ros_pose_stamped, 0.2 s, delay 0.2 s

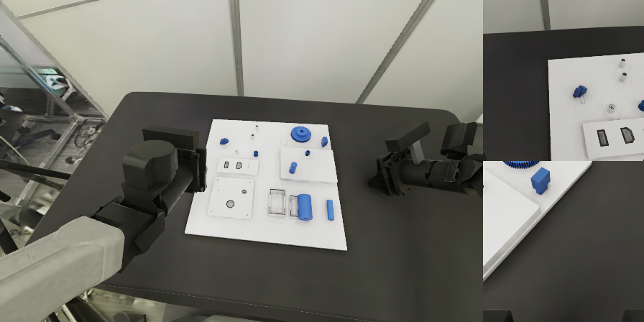R 463 -307 13, 54 37 -75, 58 -81 2, 28. L 436 163 80, 87 -9 -49, -11 -99 -2, 41. Camera 191 13 515, 54 8 -84, 8 -100 -4
right_pose: {position: {x: 0.4627, y: -0.3065, z: 0.0133}, orientation: {x: -0.891, y: -0.288, z: -0.337, w: 0.100}}
right_gripper: {position: 0.0280}
left_pose: {position: {x: 0.4355, y: 0.1631, z: 0.0805}, orientation: {x: 0.862, y: -0.054, z: 0.503, w: 0.020}}
left_gripper: {position: 0.0411}

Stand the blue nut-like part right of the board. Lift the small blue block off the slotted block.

right_pose: {position: {x: 0.4707, y: -0.3086, z: 0.0374}, orientation: {x: -0.881, y: -0.294, z: -0.361, w: 0.084}}
right_gripper: {position: 0.0506}
left_pose: {position: {x: 0.4702, y: 0.1518, z: 0.0799}, orientation: {x: 0.862, y: -0.233, z: 0.441, w: 0.086}}
left_gripper: {position: 0.0413}
